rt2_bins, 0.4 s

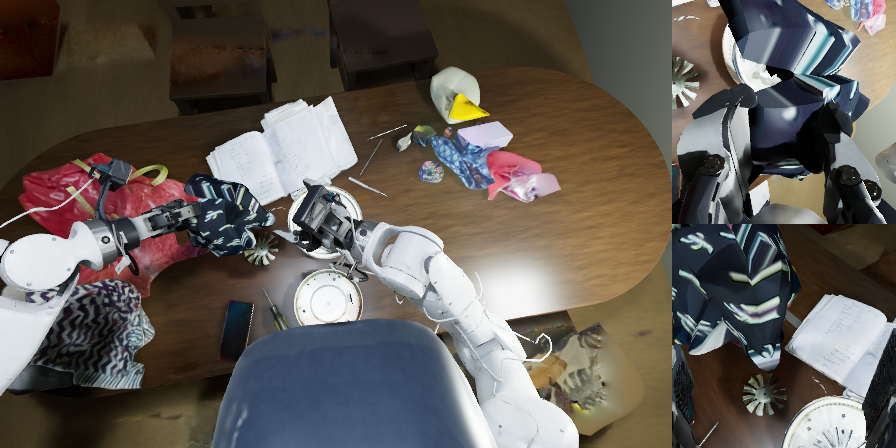R 414 46 386, 56 80 -22, 82 -57 -1, 101. L 435 236 368, 46 -66 -59, -11 -70 70, 32. Camera 185 -14 1030, 28 -3 -96, -12 -99 0

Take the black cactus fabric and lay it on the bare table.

0 126 131 129 129 127 129 42 129 127 128 128 127 132 255
